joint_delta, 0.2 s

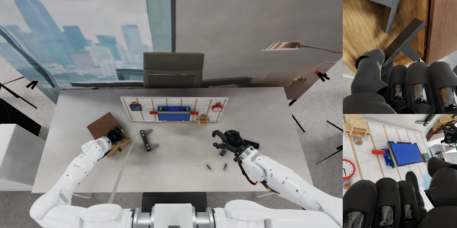R joints -70 8 26 -124 -8 -12 -37, 359 -206 280, 6 85 -52, -99 -2 -15, 26, tips -19 -130 192, -9 -162 192, -19 -118 105, -9 -115 98, 5 -116 88. L joints -105 28 133 -85 74 -19 4, 455 324 40, -2 1 -100, 92 -39 -2, 6, tips -9 149 193, -7 157 186, -13 122 113, 1 121 103, 13 122 91. Camera 22 -5 1233, 45 1 -89, -2 -100 -2

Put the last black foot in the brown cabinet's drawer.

R500500500500500500500503t501499500 L497510504512508498503494t500500500i500500500r500500500l500500500
